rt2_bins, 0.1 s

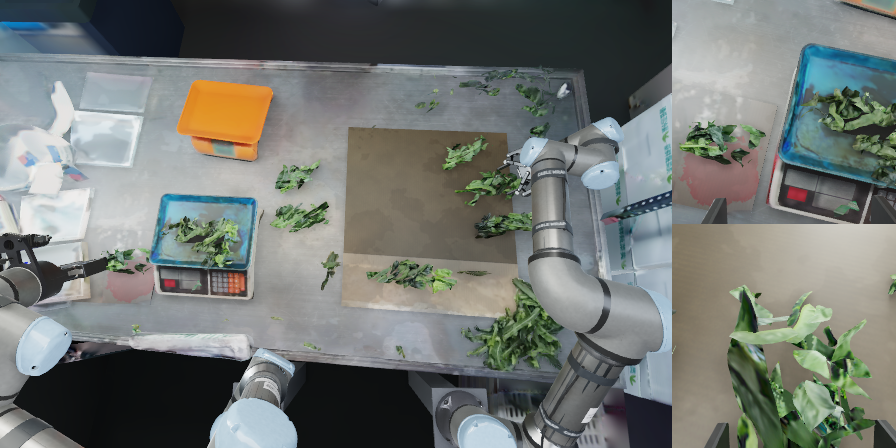R 722 -484 53, -13 57 -81, 97 23 0, 87. L 399 622 386, 37 6 -93, 17 -98 0, 87. Camera 298 6 1137, 25 6 -97, 1 -100 -5

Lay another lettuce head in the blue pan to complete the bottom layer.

0 128 128 128 128 128 128 0 128 128 128 128 128 128 1
